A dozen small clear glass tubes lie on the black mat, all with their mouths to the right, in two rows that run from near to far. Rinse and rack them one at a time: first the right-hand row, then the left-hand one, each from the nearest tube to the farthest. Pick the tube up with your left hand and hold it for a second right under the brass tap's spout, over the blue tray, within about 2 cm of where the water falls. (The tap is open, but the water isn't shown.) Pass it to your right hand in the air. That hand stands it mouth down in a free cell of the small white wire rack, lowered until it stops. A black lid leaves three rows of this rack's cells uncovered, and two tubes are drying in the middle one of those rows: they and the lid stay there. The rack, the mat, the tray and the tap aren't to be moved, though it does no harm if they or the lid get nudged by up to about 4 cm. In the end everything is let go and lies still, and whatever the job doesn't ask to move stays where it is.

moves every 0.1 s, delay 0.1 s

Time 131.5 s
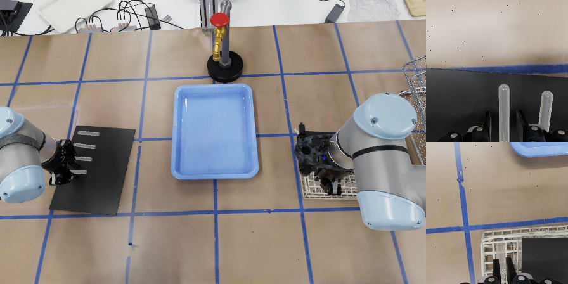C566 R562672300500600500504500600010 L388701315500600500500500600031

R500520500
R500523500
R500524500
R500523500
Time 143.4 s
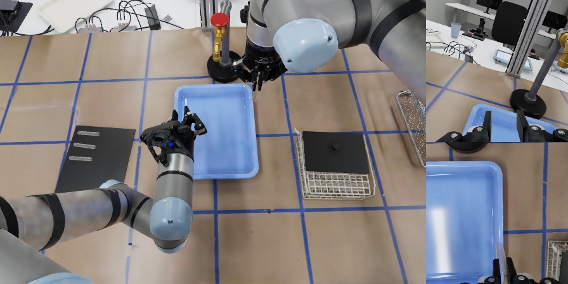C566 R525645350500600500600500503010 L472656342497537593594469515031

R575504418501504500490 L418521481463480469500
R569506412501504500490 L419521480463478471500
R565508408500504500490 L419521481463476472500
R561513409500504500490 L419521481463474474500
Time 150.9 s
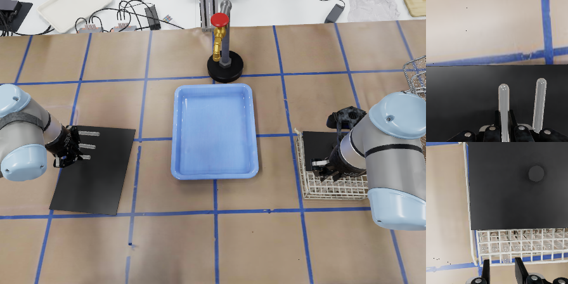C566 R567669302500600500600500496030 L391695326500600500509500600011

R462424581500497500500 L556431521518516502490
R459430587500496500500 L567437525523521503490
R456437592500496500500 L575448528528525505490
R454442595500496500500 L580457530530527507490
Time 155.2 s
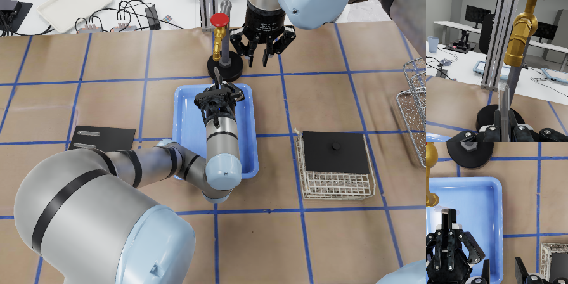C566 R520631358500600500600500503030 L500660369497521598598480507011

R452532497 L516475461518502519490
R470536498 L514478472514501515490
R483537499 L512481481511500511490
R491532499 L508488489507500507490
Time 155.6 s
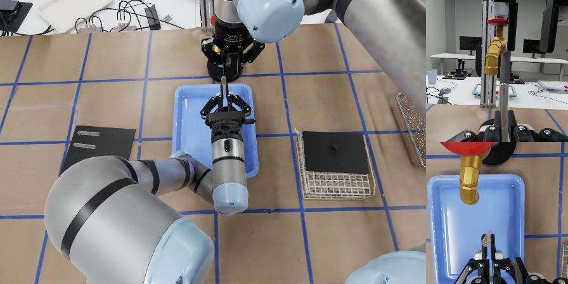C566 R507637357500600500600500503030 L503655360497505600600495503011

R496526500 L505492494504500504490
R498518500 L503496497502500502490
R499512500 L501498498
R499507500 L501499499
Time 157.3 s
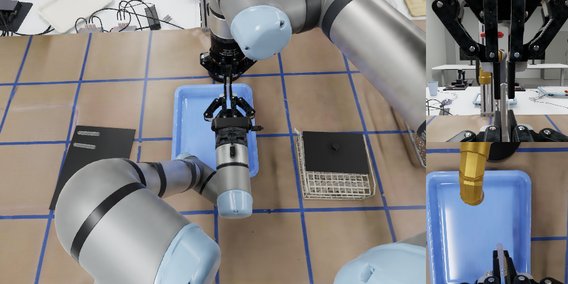C566 R505645357500600499600500503011 L505652357497500600600500503010

R500498500501500500490
R500498500501500500490
hold
hold
hold
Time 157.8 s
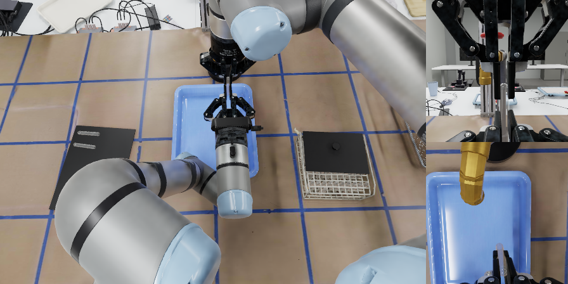C566 R505645357500600500600500503011 L505652357497500600600499503010

hold
hold
L500502500500500501520
L500502500500500501520
L500502500500500501520
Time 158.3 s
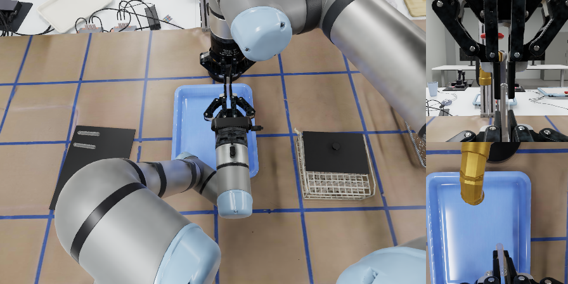C566 R505645357500600500600500503011 L505651357497500600600499503010

L500502500500500501520
L499501500500500500516
R500503500 L499500500
R500503500
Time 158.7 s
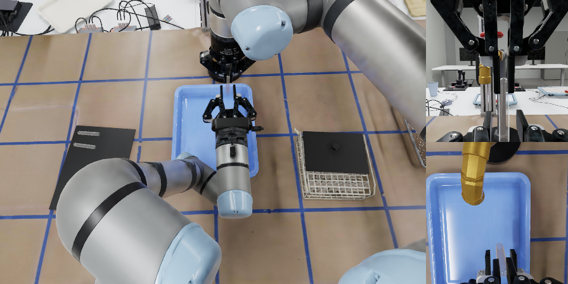C566 R505644357500600501600500503011 L505652357497500600600500503031

R500503500
R500503500
R500503500
hold
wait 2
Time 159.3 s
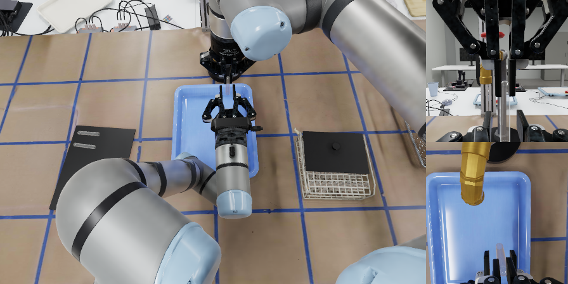C566 R505645357500600500600500503011 L505652357497500600600500503031

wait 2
L500500493
L500500486
L489500469498500499500
L478499455497500498500
R507499500 L454499456491499491500
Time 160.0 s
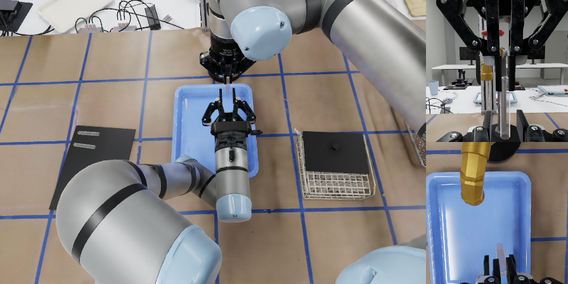C566 R505645357500600500600500503011 L504653354497501600600500503031

R514499500 L434501462485499485500
R533500495 L420506473477497477500
R550499490 L413510482470495472500
R569501476 L411514486466492468500
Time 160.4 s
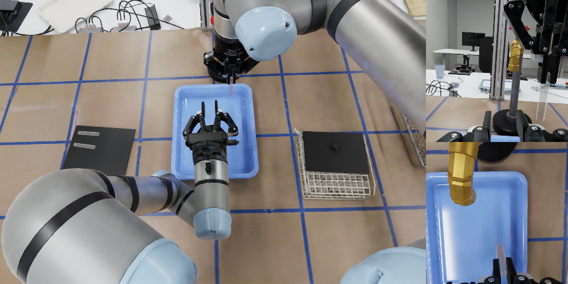C566 R508645357500600500600500503010 L491654345497512599599489504031

R583501464 L411516488463489466500
R588503449500501500490 L412519489462485466500
R590503437500502500490 L412519489461483467500
R586505426500503500490 L412520489461480468500
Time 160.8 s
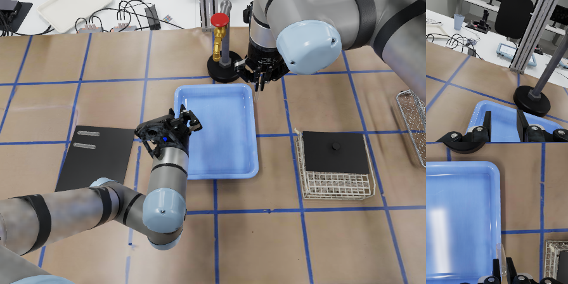C566 R527645349500600500600500503010 L469657344497542591593467518031

R582505419500504500490 L412520489461478469500
R578507413500504500490 L413520489461475471500
R574509410500504500490 L413519489461473473500
R571513411500503500490 L414520489461471476500
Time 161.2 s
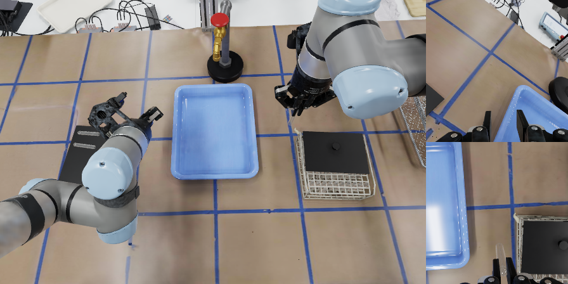C566 R548646331500600500600500500010 L448663342497570571577456547031

R568518412500503500490 L414519490461469478500
R562524420 L415521491461468481500
R556530428 L416523491461467484500
R547536441 L416527491462466487500
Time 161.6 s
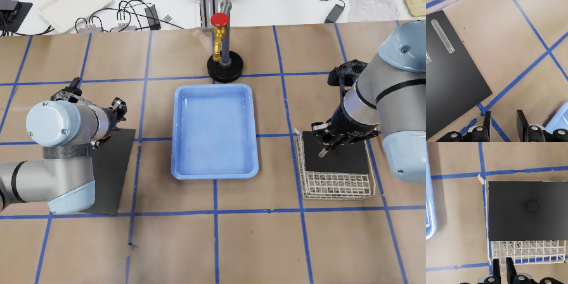C566 R565650310500600500600500497010 L427669340498590543553464577031

R539540452 L417532492463467490500
R529540466 L421539492468471493500
R521538477 L424545493473476495500
R514531486 L436547495481483497500
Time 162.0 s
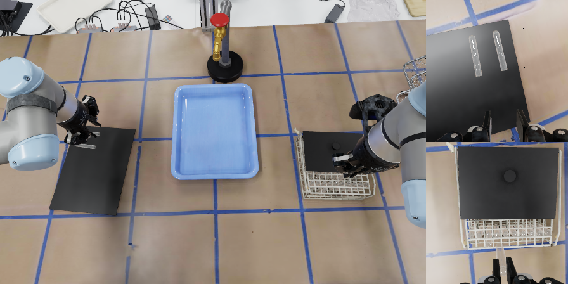C566 R575659298500600500600500497010 L407677338499599514527487595031

R509524492 L447547496488489499500
R505516495 L463540498493494500500
R502510497 L474532499497497500500
R501506499 L484521500
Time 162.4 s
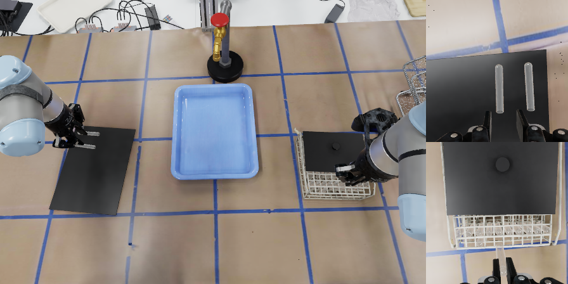C566 R577665295500600500600500497010 L394688337500600501516499599031

R500503499 L491513500
L495507500
L498503500
hold
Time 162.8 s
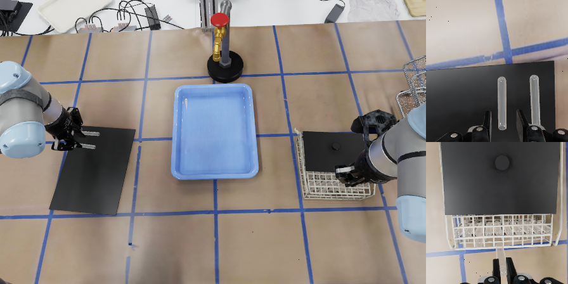C566 R577666295500600500600500497010 L391692337500600500515500599031

hold
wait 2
R500503500 L500505500
R500505500 L500511500
R500508500 L500517500
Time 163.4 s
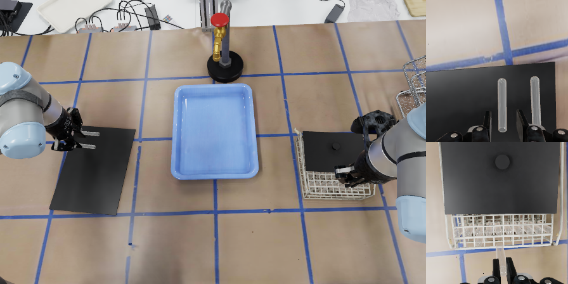C566 R577666295500600500600500497010 L391692337500600500515500599031

R500509500 L500522500
R500509500 L500522500
R500509500 L500521500
R500509501 L500516500
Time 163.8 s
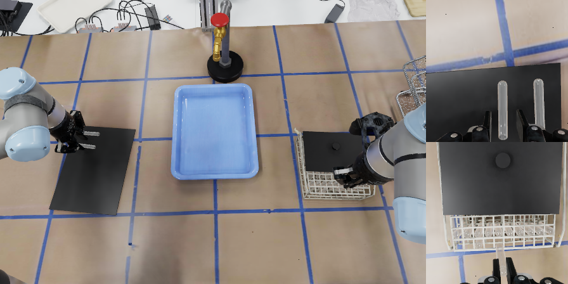C566 R577668295500600500600500497010 L391697337500600500515500599031

R500509501 L500513499
R500508501 L500508499
R500508500 L500505500
R500505500 L500503500
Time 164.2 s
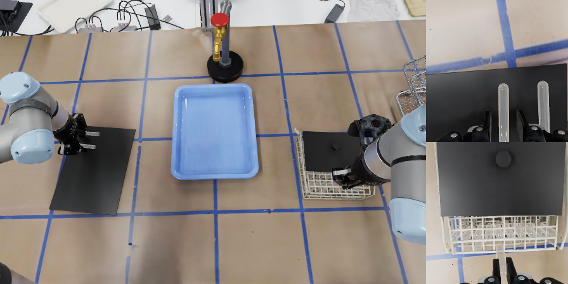C566 R577671295500600500600500497010 L391700337500600500515500599031

R500504500
hold
hold
hold
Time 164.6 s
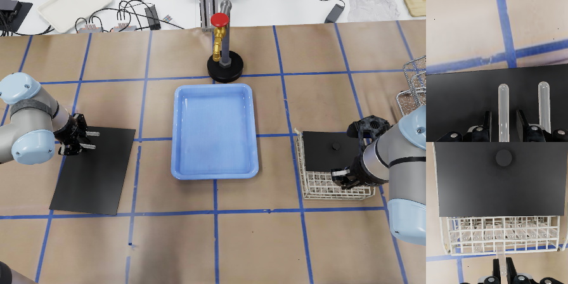C566 R577672295500600500600500497010 L391701337500600500515500599031

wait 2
R500502500
R500504500
R500510500
R500515500
R500520500
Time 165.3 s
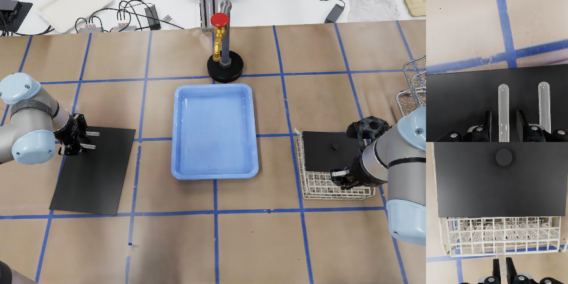C566 R577673295500600500600500497010 L391701337500600500515500599031

R500522500
R500523500
R500522500
R500520500
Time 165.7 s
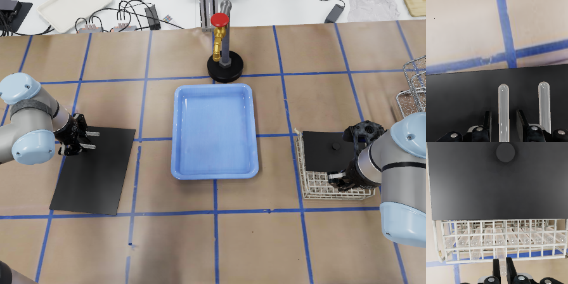C566 R578678295500600500600500497010 L391701337500600500515500599031

R500518500
R500515500
R500513500
R500509500
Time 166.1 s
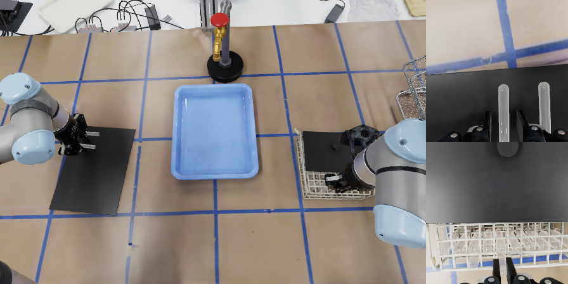C566 R578682295500600500600500497010 L391701337500600500515500599031

R500507500
R500504500
R500503500
hold
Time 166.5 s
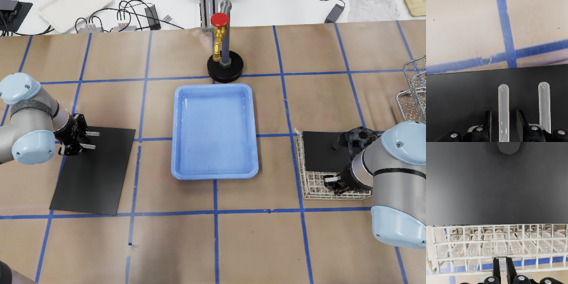C566 R578684295500600500600500497010 L391701337500600500515500599031

hold
hold
hold
hold
R500499500500501500520 L500500500500500500470
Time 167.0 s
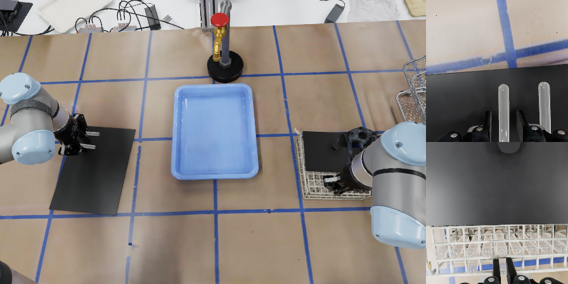C566 R578685295500600500600500497010 L391701337500600500515500599031

R500499500500501500520 L500500500500500500470
R500493501500501500520 L500500500500500500470
R500487501500501500520
R497469506500500500513 L501493500500500500481
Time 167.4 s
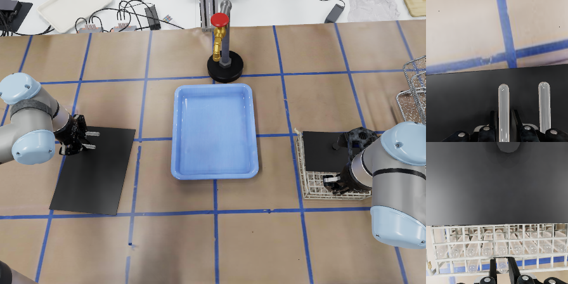C566 R577684295500600500600500496023 L391701337500600500515500599015

R494454511 L501487500500500500490
R486438524 L505469501500500500490
R479426536 L510453503501501500490
R471423550 L525438507506505501490
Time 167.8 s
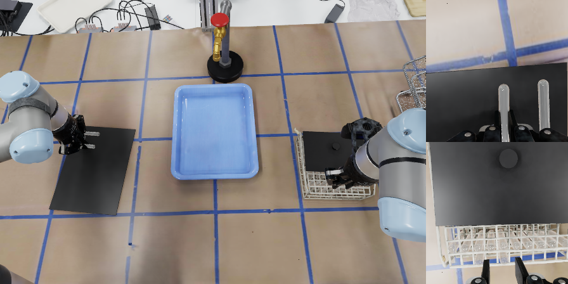C566 R576675298500600500600500496030 L391698337500600500515500599011

R465423560500498500500 L539429511511508501490
R459428569 L554431515518515502490
R455433574500497500500 L565436518523520503490
R452439579500497500500 L574447519528524505490
